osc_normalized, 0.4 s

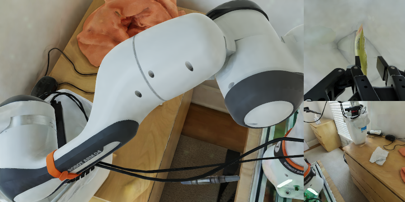R 574 241 162, -24 -22 -95, -51 86 -7, 32. Camera 275 439 991, 15 -47 -87, -95 -31 0

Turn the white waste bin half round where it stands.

[-0.003, 0.000, -0.001, 0.000, 0.000, 0.000, 0.28]
